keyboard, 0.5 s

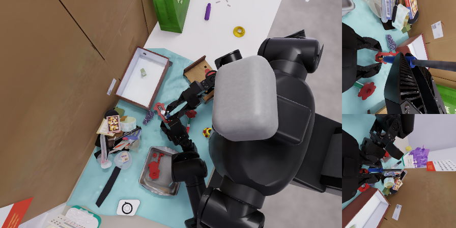R -13 878 146, -76 42 -50, -55 2 84, 16. L -19 1015 151, -39 67 62, 84 0 54, 42. Camera 1059, 0 98 18, 100 0 0

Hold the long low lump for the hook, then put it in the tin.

R> d10 r14 w15 x16 L> f1 x42
